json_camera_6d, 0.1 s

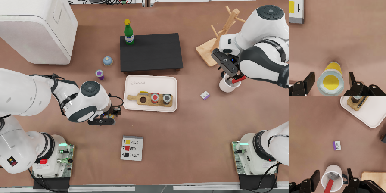R 370 -109 864, 1 35 94, -57 -77 29, 58. L -189 99 1021, 1 36 93, -100 2 1, 68. Camera 1037, -2 -35 -94
{"right": {"position": [0.370, -0.109, 0.864], "rotation": [-0.824, 0.536, -0.186, -0.567, -0.769, 0.294], "gripper": 0.058}, "left": {"position": [-0.189, 0.099, 1.021], "rotation": [0.020, 0.933, -0.358, -1.000, 0.024, 0.006], "gripper": 0.068}}

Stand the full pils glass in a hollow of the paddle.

{"right": {"position": [0.370, -0.109, 0.864], "rotation": [-0.823, 0.536, -0.186, -0.567, -0.769, 0.294], "gripper": 0.058}, "left": {"position": [-0.190, 0.099, 1.018], "rotation": [0.018, 0.935, -0.354, -1.000, 0.023, 0.009], "gripper": 0.068}}
